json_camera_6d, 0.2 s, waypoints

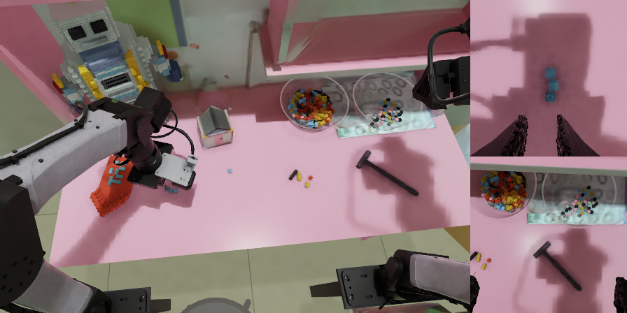R 348 -111 492, -6 -5 100, 99 -10 5, 94. L -170 53 699, 8 47 88, -27 86 -43, 24. Camera 704, 0 -43 -90
{"right": {"position": [0.348, -0.111, 0.492], "rotation": [-0.097, -0.994, -0.059, 0.994, -0.100, 0.051], "gripper": 0.094}, "left": {"position": [-0.170, 0.053, 0.699], "rotation": [0.961, 0.198, -0.194, -0.265, 0.861, -0.434], "gripper": 0.024}}

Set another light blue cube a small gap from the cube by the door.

{"right": {"position": [0.348, -0.111, 0.492], "rotation": [-0.097, -0.994, -0.059, 0.994, -0.100, 0.051], "gripper": 0.094}, "left": {"position": [-0.172, 0.065, 0.708], "rotation": [0.932, 0.246, -0.265, -0.341, 0.844, -0.414], "gripper": 0.024}}
